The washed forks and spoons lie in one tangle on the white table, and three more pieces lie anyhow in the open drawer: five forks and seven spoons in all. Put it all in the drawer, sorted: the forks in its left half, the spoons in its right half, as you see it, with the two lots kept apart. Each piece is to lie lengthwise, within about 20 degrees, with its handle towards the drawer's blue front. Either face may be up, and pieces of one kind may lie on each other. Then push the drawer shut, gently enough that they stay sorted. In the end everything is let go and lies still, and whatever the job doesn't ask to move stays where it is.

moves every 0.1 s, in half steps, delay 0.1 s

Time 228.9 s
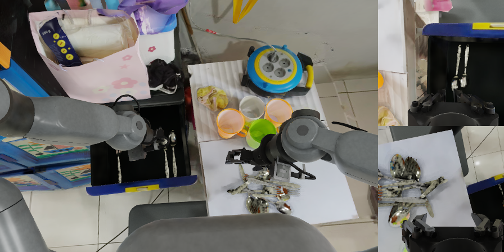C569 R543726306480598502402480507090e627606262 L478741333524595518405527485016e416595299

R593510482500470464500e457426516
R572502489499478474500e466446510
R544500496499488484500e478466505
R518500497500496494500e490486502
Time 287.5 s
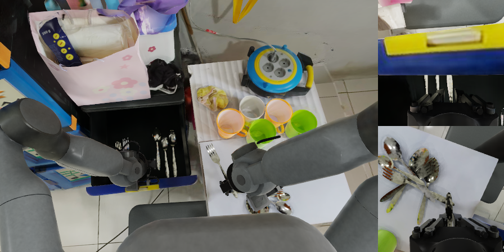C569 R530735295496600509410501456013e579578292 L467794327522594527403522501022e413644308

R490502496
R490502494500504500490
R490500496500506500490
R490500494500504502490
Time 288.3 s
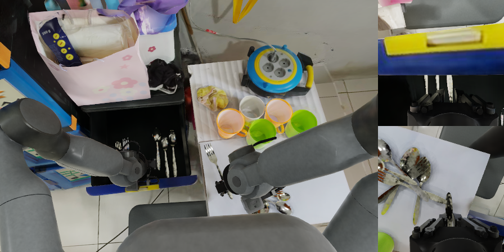C569 R528735295495599510409500460013e578579293 L467794327522594527403522501022e412641308

hold
L516458501494498498509
L532416503486494495510
L549392512486492491507
L546394508486492491500
L550398498486492491500
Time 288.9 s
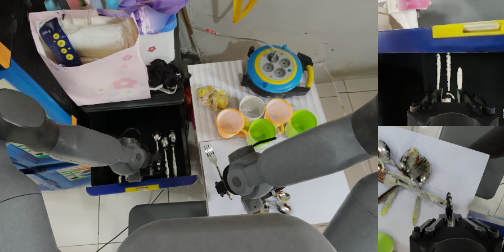C569 R528735294495599510409500460013e578579293 L474773327525596516404526491031e409628306

L554400494490492492500
L559404481492492492500
L563408471494490490500
L566414461496490490500
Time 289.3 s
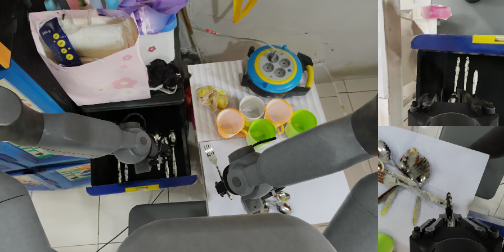C569 R528735294495599510409500460013e578579293 L485754323528595513407530481031e407617303

L568420455498492490500
L570422451498492490500
L568424451498492492500
L570424451500492492500
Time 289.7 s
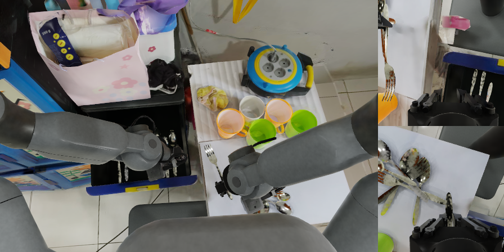C569 R528735294495599510409500460013e578579293 L497740315532594513410535474031e407612302

L572422451500492490500
L572424449498492490500
L570424451500492490500
L543454470500498494500
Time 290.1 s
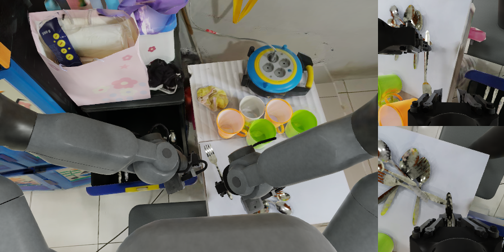C569 R528735294495599510409500460013e578579293 L511725306537592515415540466031e409609302

L515484487
hold
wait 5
L524512507
L543520510
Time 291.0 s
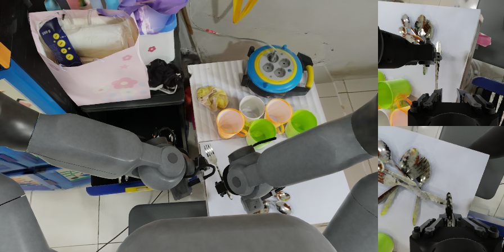C569 R528735294495599510409500460013e578579293 L515724304538591515415540467031e414609304

L545522512
L537516512
L525518511
L516518507
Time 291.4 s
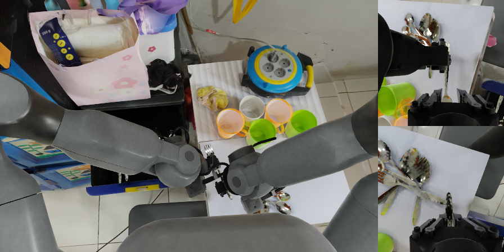C569 R528735294495599510409500460013e578579293 L522728306538591515415541467031e420613308

L510518506
L506516504e502528508
L504514504e496530506
L506510504
